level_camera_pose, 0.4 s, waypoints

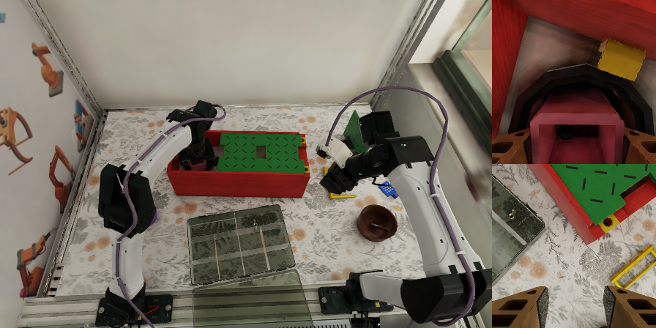R 223 642 378, -39 87 29, 60 1 80, 39. L -154 774 521, -10 97 24, 95 2 31, 54. Camera 879, 1 84 54, 100 -1 0
R556661345461587529560501580039 L462694380490597524595502531054

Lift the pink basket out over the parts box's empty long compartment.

R556661345461587529560501580040 L462674382491596526595500532013
